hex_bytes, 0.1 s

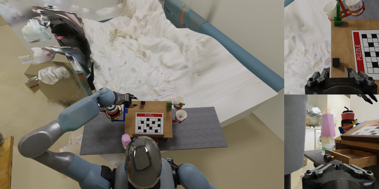R 69 1144 253, -86 1 51, 51 -1 86, 0. L -51 914 553, 51 78 37, -1 43 -90, 37. Camera 1296, -1 83 56, 100 2 0

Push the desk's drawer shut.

80F8007F6800800800FFF800800800800800800A13
